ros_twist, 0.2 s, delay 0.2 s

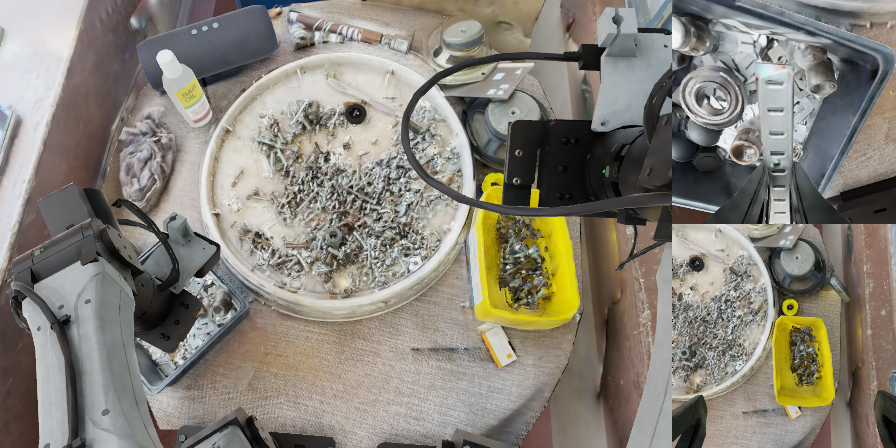R 271 -170 317, 47 0 -88, 1 -100 1, 98. L 156 238 84, 1 1 -100, -39 -92 -1, 15. Camera 58 1 718, 35 6 -93, 8 -100 -4

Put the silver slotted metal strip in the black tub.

right_twist: {linear: {x: 0.000, y: 0.000, z: 0.000}, angular: {x: 0.00, y: 0.00, z: 0.00}}
right_gripper: {position: 0.098}
left_twist: {linear: {x: -0.003, y: 0.000, z: -0.001}, angular: {x: 0.01, y: 0.00, z: 0.00}}
left_gripper: {position: 0.000}
